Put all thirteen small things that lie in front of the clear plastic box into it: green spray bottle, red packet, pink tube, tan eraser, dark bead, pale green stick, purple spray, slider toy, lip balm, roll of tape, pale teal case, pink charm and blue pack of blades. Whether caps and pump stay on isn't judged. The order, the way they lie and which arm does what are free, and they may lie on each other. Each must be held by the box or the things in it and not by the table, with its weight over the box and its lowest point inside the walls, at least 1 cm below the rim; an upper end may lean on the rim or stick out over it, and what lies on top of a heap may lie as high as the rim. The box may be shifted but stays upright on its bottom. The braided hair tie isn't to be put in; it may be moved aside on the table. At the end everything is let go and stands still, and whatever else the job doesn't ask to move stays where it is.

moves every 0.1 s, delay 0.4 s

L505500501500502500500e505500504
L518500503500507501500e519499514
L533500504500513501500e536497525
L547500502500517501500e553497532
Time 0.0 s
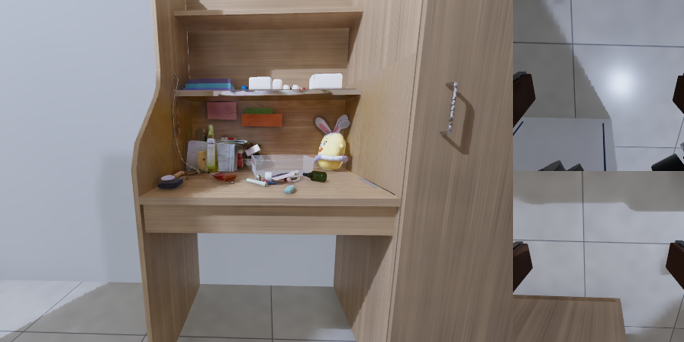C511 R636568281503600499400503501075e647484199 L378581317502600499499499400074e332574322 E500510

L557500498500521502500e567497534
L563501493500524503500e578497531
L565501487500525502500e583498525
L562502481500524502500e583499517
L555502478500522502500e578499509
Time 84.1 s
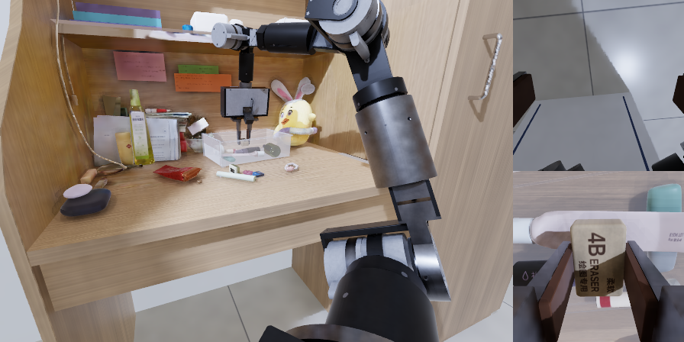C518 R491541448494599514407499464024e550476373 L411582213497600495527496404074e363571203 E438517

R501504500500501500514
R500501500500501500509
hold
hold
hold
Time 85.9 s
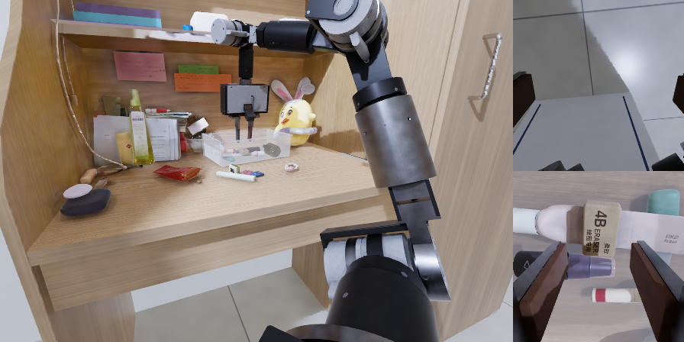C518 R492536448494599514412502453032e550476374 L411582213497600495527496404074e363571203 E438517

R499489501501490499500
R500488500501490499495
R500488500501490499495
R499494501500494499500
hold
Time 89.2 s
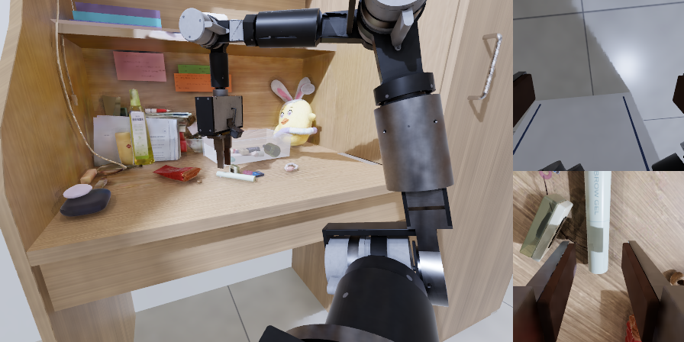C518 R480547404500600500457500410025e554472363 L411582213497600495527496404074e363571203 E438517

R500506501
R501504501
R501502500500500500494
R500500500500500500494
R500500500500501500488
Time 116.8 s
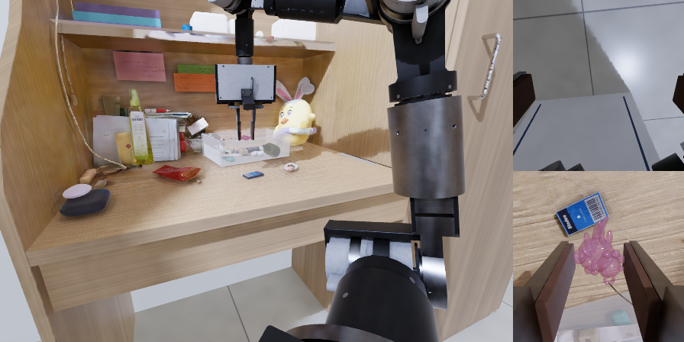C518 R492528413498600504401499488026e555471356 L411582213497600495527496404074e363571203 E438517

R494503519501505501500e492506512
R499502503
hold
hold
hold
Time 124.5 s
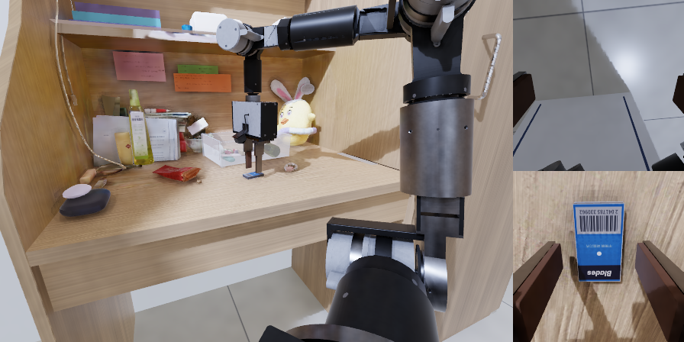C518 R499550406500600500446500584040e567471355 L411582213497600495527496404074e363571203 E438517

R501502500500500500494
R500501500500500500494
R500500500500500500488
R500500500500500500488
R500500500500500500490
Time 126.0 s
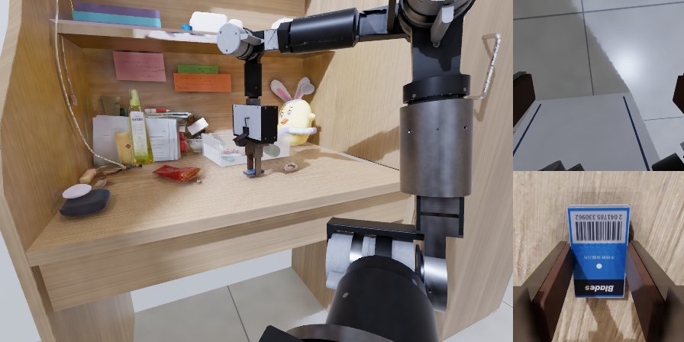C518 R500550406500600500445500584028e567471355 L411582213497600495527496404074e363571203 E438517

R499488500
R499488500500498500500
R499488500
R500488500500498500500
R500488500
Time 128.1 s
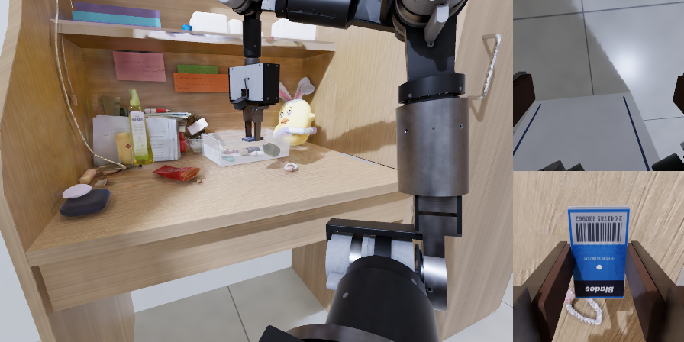C518 R498529410497600502436497577028e564471357 L411582213497600495527496404074e363571203 E438517

R499499577514490504500e489505520
R504497575515491501500e489505519
R508496569515492499500e490505517
R510495559514493498500e493505514
R510496544511495498500e495504510
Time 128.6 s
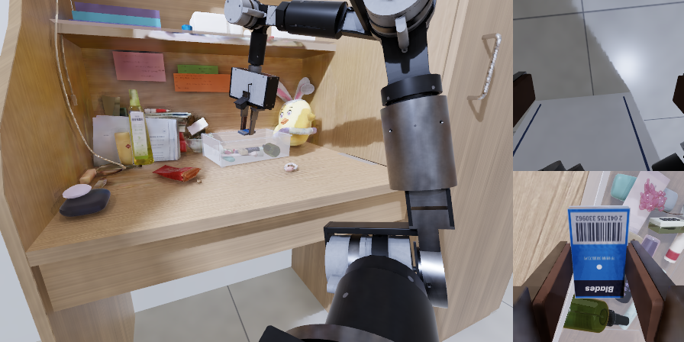C518 R495529447484596523425473561028e560473365 L411582213497600495527496404074e363571203 E438517

R507498525506497498500e496502506
R503499509e498501503
hold
hold
hold
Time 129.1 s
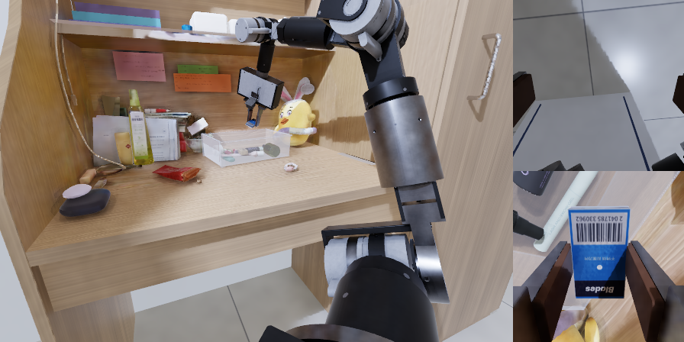C518 R500526474483589542418464544028e557475372 L411582213497600495527496404074e363571203 E438517

hold
R500505500
R500511500
R501512499
R501511499
R500511500
R500512500
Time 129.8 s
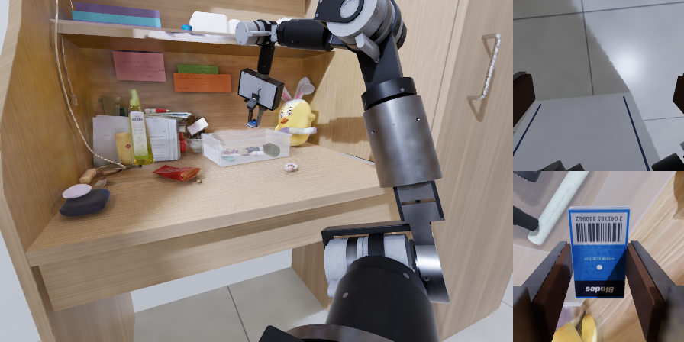C518 R500529475483589542418464544028e556475373 L411582213497600495527496404074e363571203 E438517

R501512500
R501511500
R500511500
R500512500
R501512500
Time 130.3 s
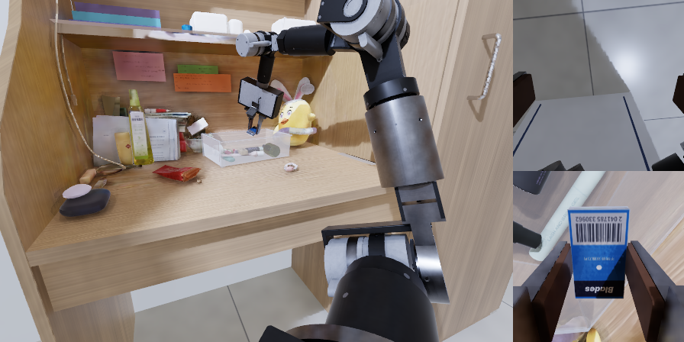C518 R500535475483589542418464544028e558475372 L411582213497600495527496404074e363571203 E438517

R501512499
R501512499
R501511500
R500509500
R500507500
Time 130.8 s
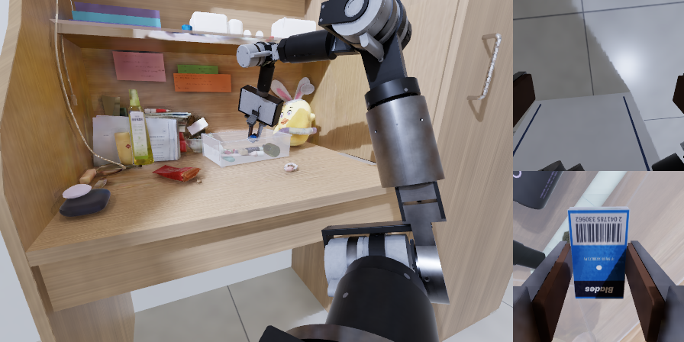C518 R500542475483589542418464544028e558475372 L411582213497600495527496404074e363571203 E438517

R501504500500500500514
R501501500500500500509
hold
hold
hold
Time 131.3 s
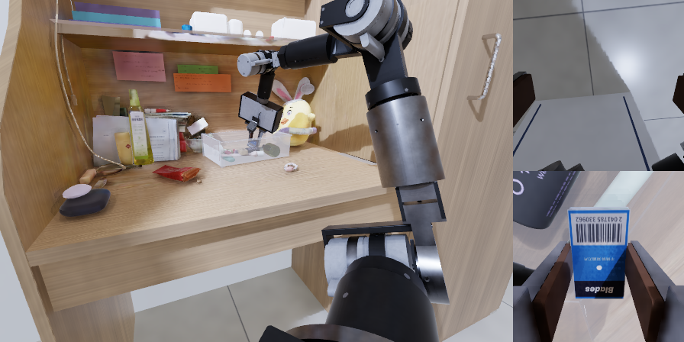C518 R500546475483589542418464544036e559475372 L411582213497600495527496404074e363571203 E438517

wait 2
R500494500
R500489500
R499488500
R499487500
R499487500
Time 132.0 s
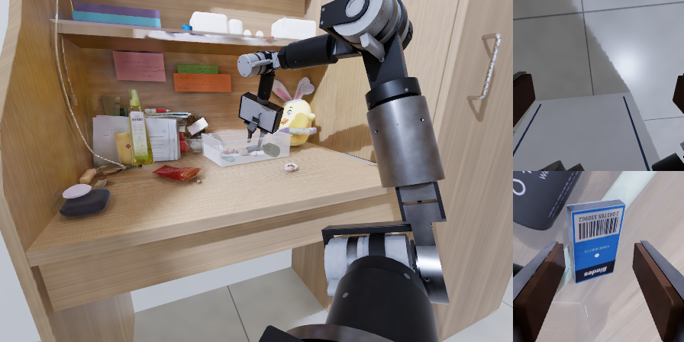C518 R500545475483589542418464544037e559475372 L411582213497600495527496404074e363571203 E438517

R499487500
R499487500
R499487500
R500488500
R500488500
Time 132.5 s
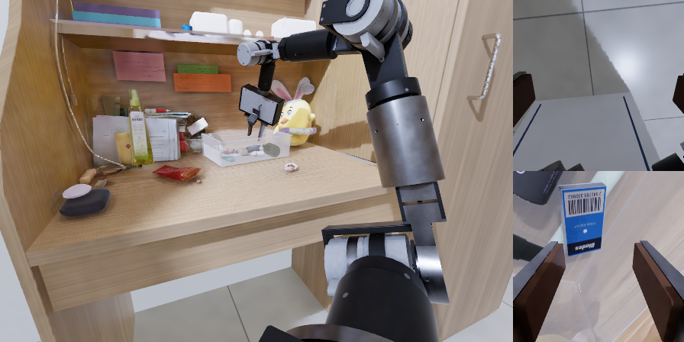C518 R500538475483589542418464544037e558475372 L411582213497600495527496404074e363571203 E438517

R499487500500500500495
R499487500500500500495
R499487500500500500493
R499487500500500500493
R499493500
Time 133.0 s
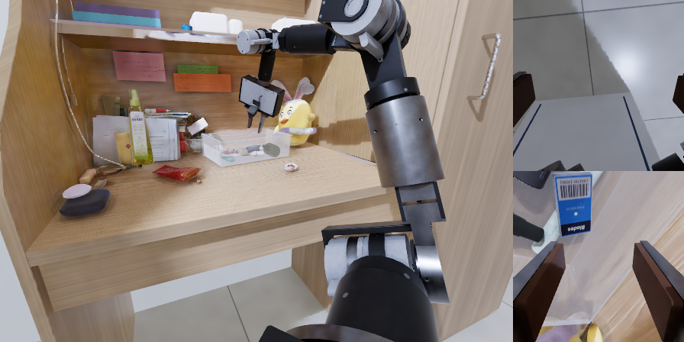C518 R501531475483589542418464544035e557475372 L411582213497600495527496404074e363571203 E438517

hold
hold
hold
R498501498500499500500e500500500
R493501493499495498500e499500500
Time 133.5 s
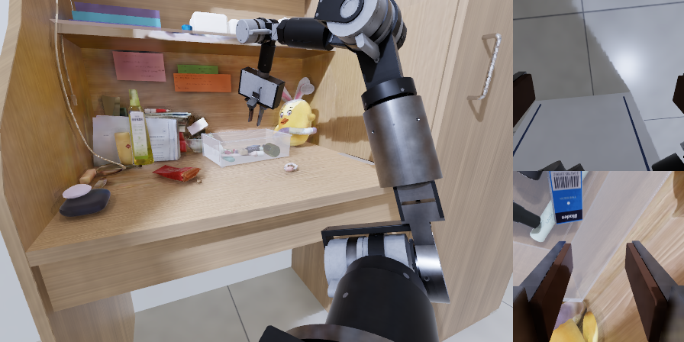C518 R500526475483589542418464544029e556475373 L411582213497600495527496404074e363571203 E438517

R488502485499489496500e497500499
R482503477499485495500e497499496
R478502470498481493500e495499497
R474503465498476492500e493499497
R472503459498473491500e492499495
R473503454498471490500e491499495
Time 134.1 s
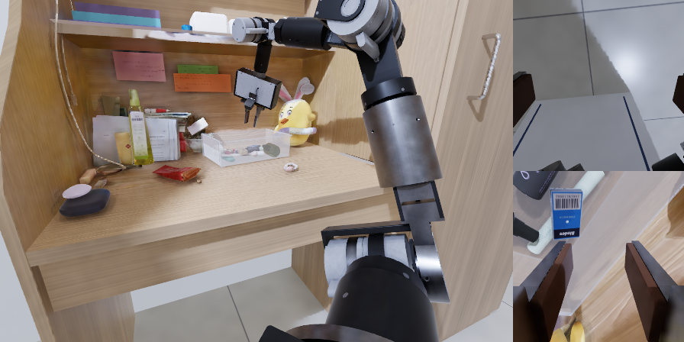C518 R495527469482591538410469532029e555475372 L411582213497600495527496404074e363571203 E438517

R473503451498469490500e491499494
R475503448497467490500e491499494
R477503447497465490500e491499494
R480502447498465491500e491499492
R483502447498466492500e492498492
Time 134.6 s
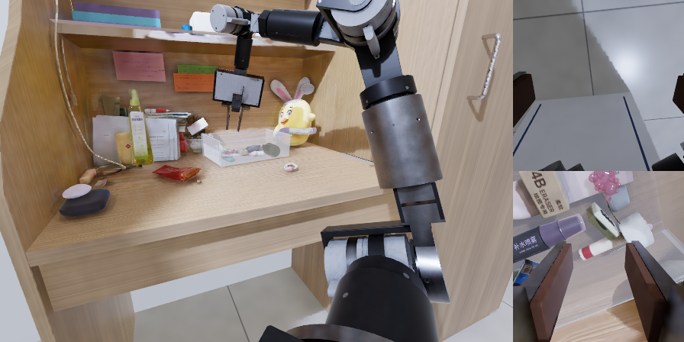C518 R480529445483596524403487480029e551474369 L411582213497600495527496404074e363571203 E438517

R487501449498467492500e492499493
R490500452498468492500e491499493
R493500456497471493500e491499493
R495500462497474494500e493499494
R496500468498477495500e495500495
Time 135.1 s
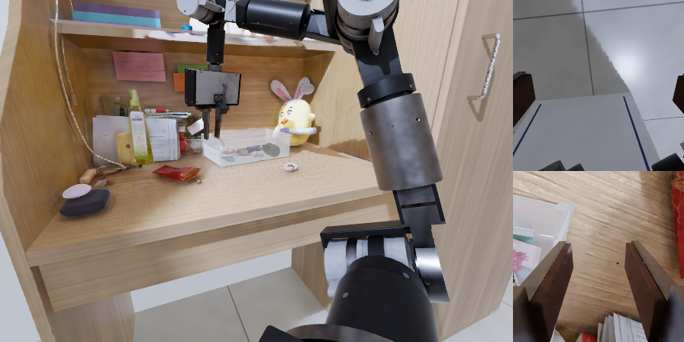C518 R469530416490599508436500423029e546474366 L411582213497600495527496404074e363571203 E438517

R498500474499482496500e496500496
R499500481499487498500e498499497
R500500490499493499500e499500498
R500500497e499500499
hold
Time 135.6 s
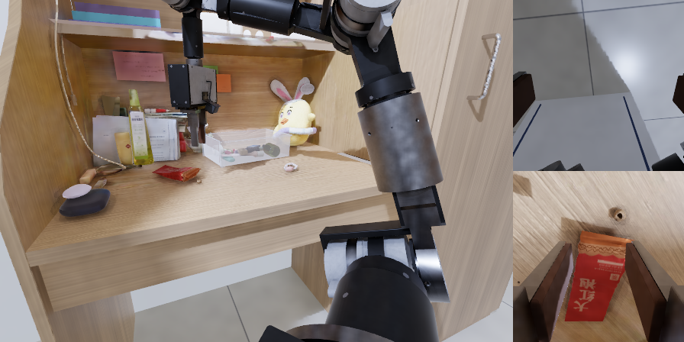C518 R466530396499600501480501402029e542473363 L411582213497600495527496404074e363571203 E438517

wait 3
R500506500500503500500
R500512500500506500500
R501513500500506500500
R501512500500507500500
R501512500500507500500
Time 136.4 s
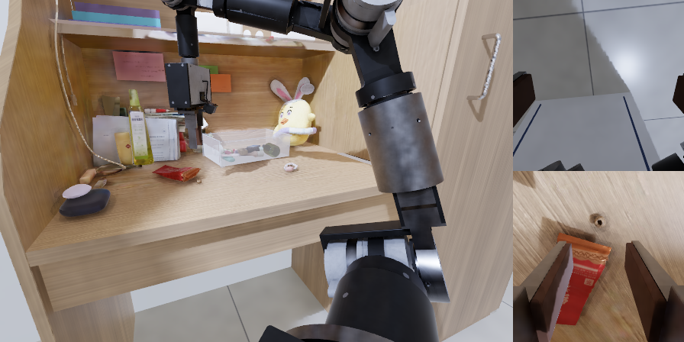C518 R465531393500600500484500401029e542473362 L411582213497600495527496404074e363571203 E438517

R501513500500507500500
R501513500500507499500
R501513500500507499500
R500514500500507500500
R500513500500506500500
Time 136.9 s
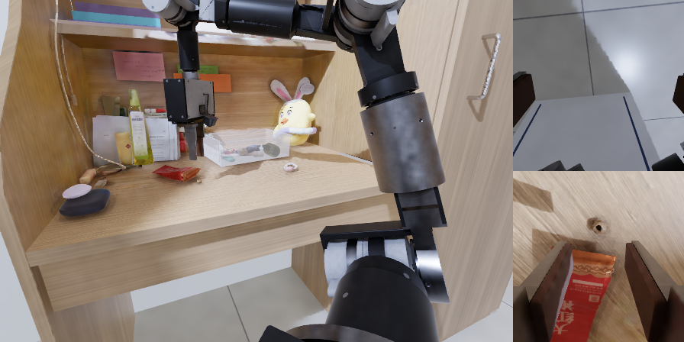C518 R466539393499600500471500404029e543473361 L411582213497600495527496404074e363571203 E438517

R501513500500503500500
R501513500
R501513500
R501513500
R501510500
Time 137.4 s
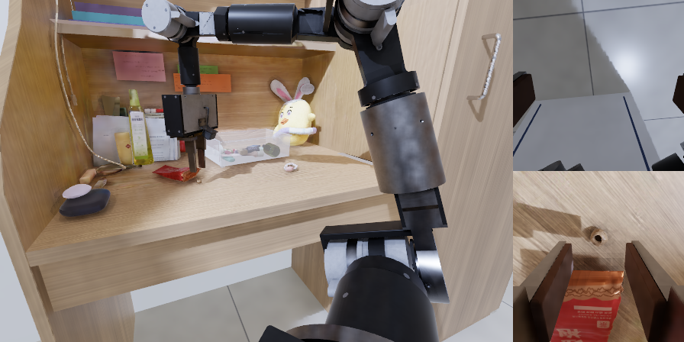C518 R465546393500600500461500408029e543473360 L411582213497600495527496404074e363571203 E438517

R500508500
R500506500
R501504501
R501502501500500500494
R500501500500500500494
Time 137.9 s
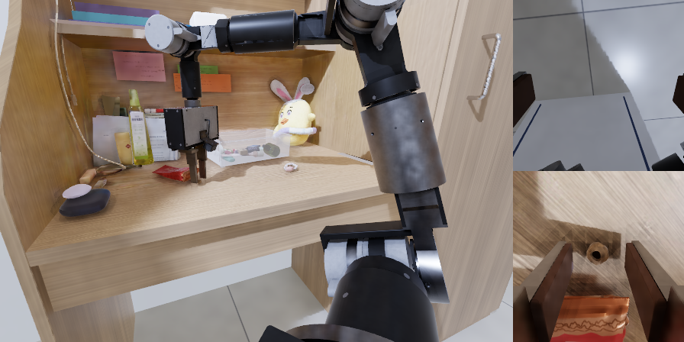C518 R465552393500600500461500408029e543473361 L411582213497600495527496404074e363571203 E438517

R500500500500500500488
R500500500500500500488
R500500500500500500490
R500500500500501500492
R500500500500501500495
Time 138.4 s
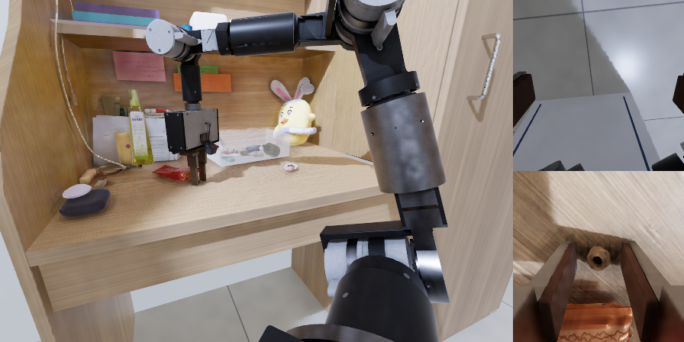C518 R466553393500600500461500408018e544473361 L411582213497600495527496404074e363571203 E438517

R500500500500500500495
R500500500500500500495
R500494500500500500504
R500488500
R500487500
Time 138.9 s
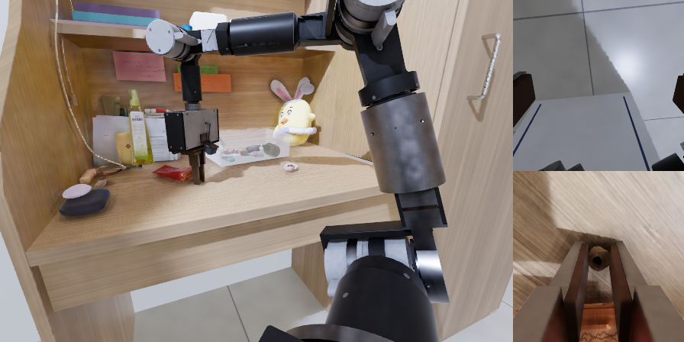C518 R466553393500600500461500408011e544473361 L411582213497600495527496404074e363571203 E438517

R500487500
R499487500
R499487500
R500487500500502500500
R500487500500504500500
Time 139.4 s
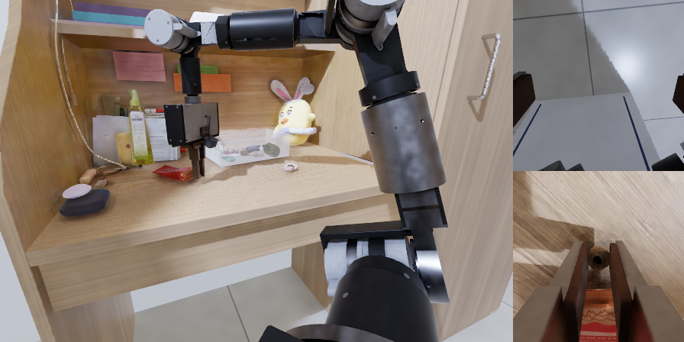C518 R466548393500600500461500408011e543472360 L411582213497600495527496404074e363571203 E438517

R499487500500505500500
R499487500500506500500
R500487500500507500500
R500487500500506500500
R499487500500506500500
